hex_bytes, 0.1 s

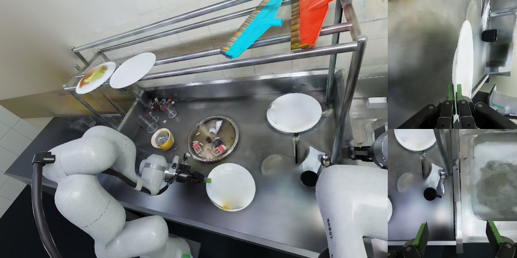R 256 557 278, 15 88 46, 95 0 -30, 88. L -291 888 473, 84 53 -13, 50 -84 -22, 5. Camera 959, -29 69 66, 92 39 0

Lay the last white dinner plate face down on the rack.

800800800800800800000800800800800800800FED
